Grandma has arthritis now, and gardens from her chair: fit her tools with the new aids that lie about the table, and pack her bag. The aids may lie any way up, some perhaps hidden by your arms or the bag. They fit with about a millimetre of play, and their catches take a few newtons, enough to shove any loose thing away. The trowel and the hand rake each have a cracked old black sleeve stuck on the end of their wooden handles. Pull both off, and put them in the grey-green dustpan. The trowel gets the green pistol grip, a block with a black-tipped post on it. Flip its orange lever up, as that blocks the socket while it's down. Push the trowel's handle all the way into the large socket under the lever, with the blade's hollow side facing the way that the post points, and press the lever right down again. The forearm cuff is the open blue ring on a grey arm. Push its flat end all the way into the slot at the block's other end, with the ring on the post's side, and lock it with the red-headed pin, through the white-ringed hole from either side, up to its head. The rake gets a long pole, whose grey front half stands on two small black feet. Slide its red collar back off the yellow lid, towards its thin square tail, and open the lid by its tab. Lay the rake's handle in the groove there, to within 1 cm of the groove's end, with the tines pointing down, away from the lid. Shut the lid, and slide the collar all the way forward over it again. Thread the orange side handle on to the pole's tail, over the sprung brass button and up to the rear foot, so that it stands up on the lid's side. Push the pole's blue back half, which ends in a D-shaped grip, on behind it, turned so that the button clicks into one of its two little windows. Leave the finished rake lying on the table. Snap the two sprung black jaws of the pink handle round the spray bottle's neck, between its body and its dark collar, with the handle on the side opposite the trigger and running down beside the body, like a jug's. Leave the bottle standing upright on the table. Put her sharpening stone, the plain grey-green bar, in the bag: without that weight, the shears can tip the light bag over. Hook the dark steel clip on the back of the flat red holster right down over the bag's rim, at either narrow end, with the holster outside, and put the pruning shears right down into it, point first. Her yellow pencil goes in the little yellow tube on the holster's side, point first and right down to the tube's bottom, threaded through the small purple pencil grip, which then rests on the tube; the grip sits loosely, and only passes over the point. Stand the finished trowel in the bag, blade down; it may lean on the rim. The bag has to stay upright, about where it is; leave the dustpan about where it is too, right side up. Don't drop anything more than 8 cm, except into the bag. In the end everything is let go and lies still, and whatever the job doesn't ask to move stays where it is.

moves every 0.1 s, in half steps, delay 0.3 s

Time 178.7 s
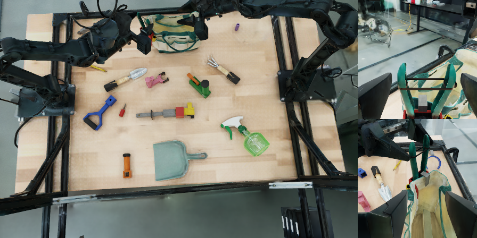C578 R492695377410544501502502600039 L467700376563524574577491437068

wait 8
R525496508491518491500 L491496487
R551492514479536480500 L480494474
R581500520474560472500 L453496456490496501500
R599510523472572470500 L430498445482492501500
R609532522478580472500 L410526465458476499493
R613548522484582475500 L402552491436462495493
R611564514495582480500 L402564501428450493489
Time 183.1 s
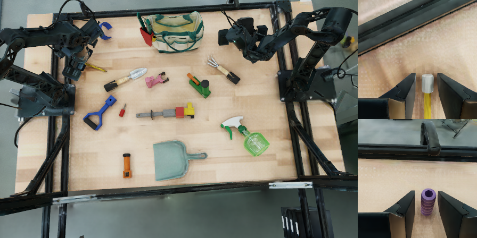C578 R553742401489550586599501512011 L396750361474596513533496594010

R500500500500500500491 L500500500500500500491
R500500500500500500491
R502478500 L500478500
R500456500 L500456500
R500430500 L500428500
R500414500 L498414498
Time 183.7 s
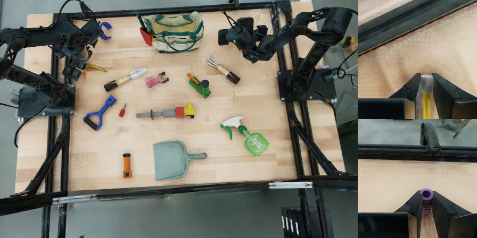C578 R553741401489550586599501512010 L396749361475596514533495594010

R500444500 L498442498
R500482500 L498480498
hold
hold
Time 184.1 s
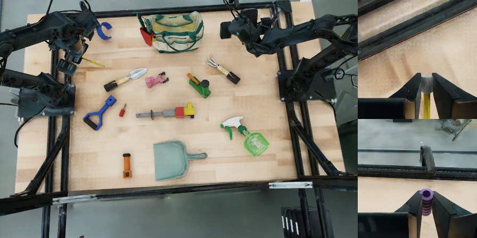C578 R553728401489550586599501512009 L396736361474596513533496594010

hold
R483476489498492504491 L506474496
R465450479497484508491 L511450493
R440426466497474514491 L529416494502508494491
R427414459497468516491 L539400491503516488491
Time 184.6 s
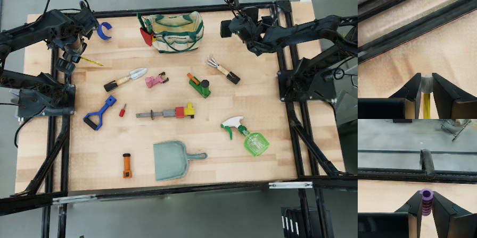C578 R553726400488550586599502513009 L397734361475596514533495594010

R417412450495464518491 L565396495510544473491
R418416446495462518491 L584402498515566461491
R416422442497460518491 L598404499521578457491
R414426438499460520491 L599404493525578460491
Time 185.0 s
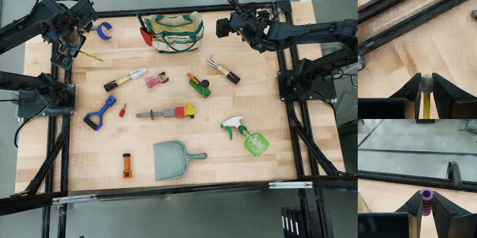C578 R539710392465550579594513533009 L404715360484597519544490589010

R413430432499458520491 L597404489531578462491
R411434427499458520491 L597404485535578462491
R411438421499456520491 L596404481541576465491
R414442420499456518491 L596406477543574465491
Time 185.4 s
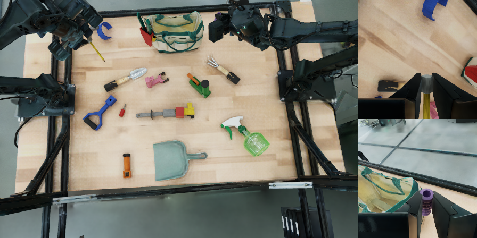C578 R522695379439545565578525557009 L425697359527591531576460551010

R416444416501456520491 L596406473549570465491
R418446412501456520491 L594406471551568464491
R421456406501454520491 L593404465555566462491
R421460402503454520491 L591404460559564462491
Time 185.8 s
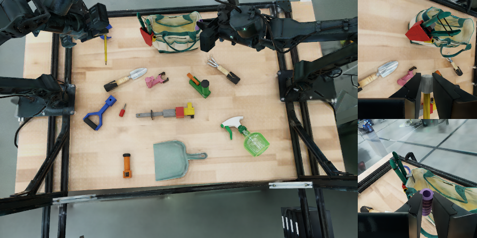C578 R507685365419538545557534575009 L442680355560574531577437501010

R423472398502454522491 L592408454563558460491
R425476394502454522491 L590410454563554460491
R441490407503460518491 L588410450565550459491
R453496422503468516491 L584408448567546455491
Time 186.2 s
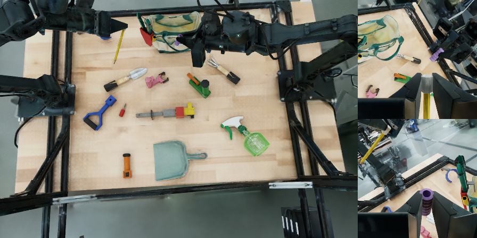C578 R491677346405525518526539588010 L461662347588544519547430446010

R475502458501482510491 L590450470544530469491
R491500487502494504491 L596492497521514485491
L583516510
L565516511
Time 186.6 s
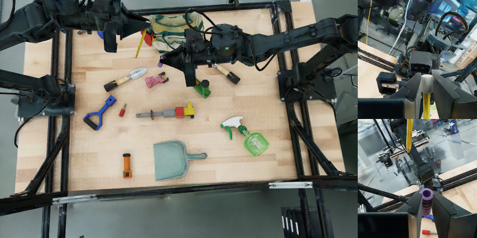C578 R480675328401512492497539592010 L481643336600509496500459409010

L532504506
L512502501
hold
hold
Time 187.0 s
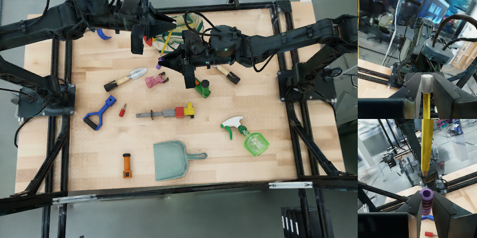C578 R480675328401512492497539592010 L494647338599509495499459409010

hold
L498502498
L498508498
L496514496
L496518496498498500491
L494516494
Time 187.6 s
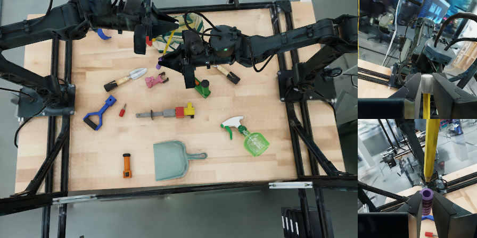C578 R480675328401512492497539592010 L494648338599509495499459409010

L494514496
L494516496
L494516496
L492520493
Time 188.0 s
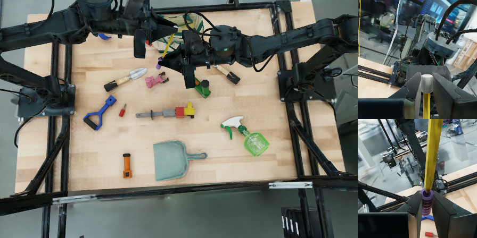C578 R480675328401512492497539592010 L493651337600509496500459409010

L493524491
L489528489
L489530489
L489534487
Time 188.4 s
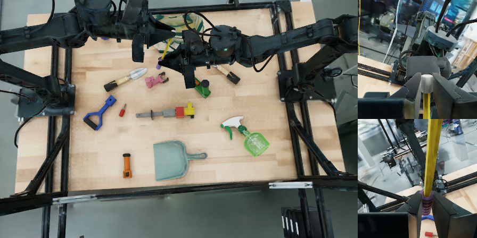C578 R480675328401512492497539592010 L492654335600508496500459409010

L487536487
L487538487
L487538487
L489532487
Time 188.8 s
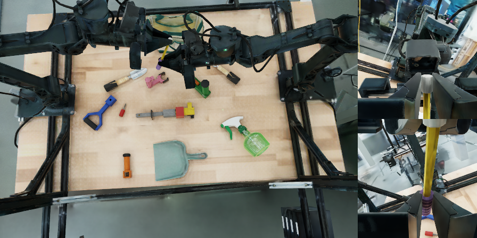C578 R480675328401512492497539592010 L490659333600508496500460409010

L491526491
L494514496
L498508500
hold
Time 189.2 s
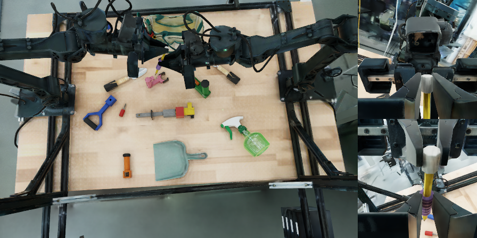C578 R480675328401512492497539592010 L487666330600508496500460409010

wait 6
L500500500500500500514
L500500500500500500514
L500500500500500500512
hold
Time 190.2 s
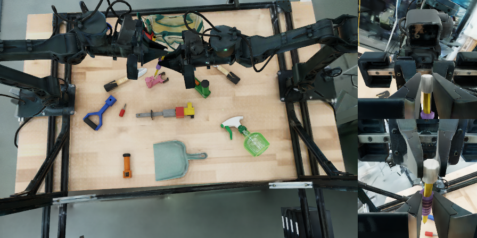C578 R480675328401512492497539592010 L487667330600508496500459409011

hold
hold
hold
hold
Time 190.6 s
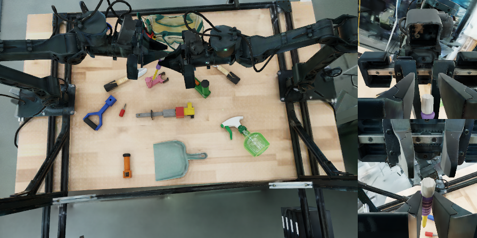C578 R480675328401512492497539592010 L487667330600508496500459409023

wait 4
L486498501
L470498500
L439504510502498500500
L417514516504498500500
R492512527503512492491 L429550541514492503505
R486524557507526484491 L454582559522488506505
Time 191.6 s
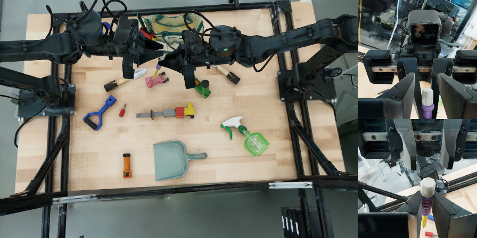C578 R480675328401512492497539592010 L481667331600508497500459409023

R477534593514540477491 L461598569524486506506
R476542609518546473491 L461596567522486506500
R478542617520548471491 L459598567522486506506
R480546617520548469491 L457596567522486506505
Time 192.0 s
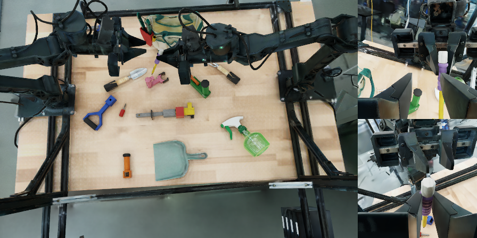C578 R478678336402519504510536593010 L470679339599511503507468405028

R482538607518542471491 L455598565522488508506
R487534595518538475491 L453598563522486508500
R493526570513528481491 L460584551520488507505
R494516550509520487491 L467568544516492505500
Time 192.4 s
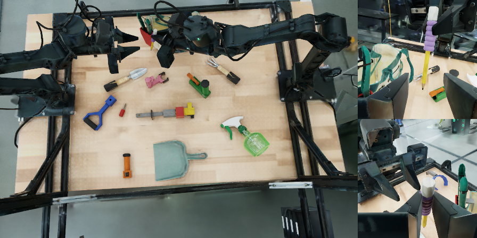C578 R473688361416536542549514586010 L460700354598514516518485403035

R496508524505508492491 L482534523508496503500
R497502508 L493512508
hold
hold
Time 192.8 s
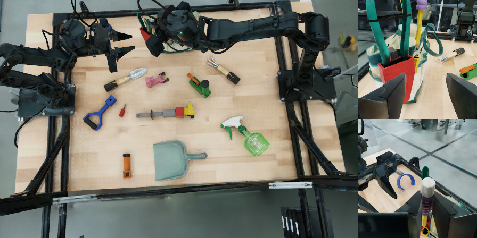C578 R471692371427541555561502579010 L453713362596514523524496403040

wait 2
R500504500498502502491
R502510500498506502491
R502516498498506502491
R502520498496506502491
R500520500
